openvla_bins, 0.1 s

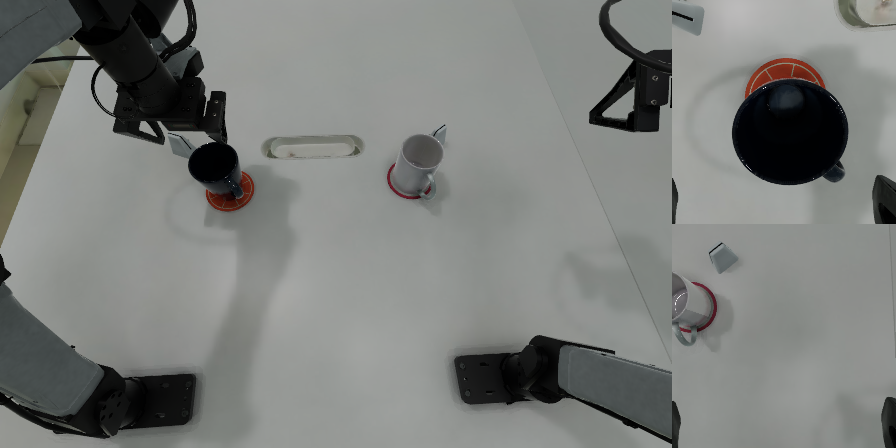R 340 -123 333, -3 -7 100, 100 -3 2, 98. L -229 -138 479, 0 30 95, 100 1 0, 98. Camera 560, 2 -39 -92

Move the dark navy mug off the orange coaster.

128 128 128 128 128 128 255 129 128 129 128 128 128 255
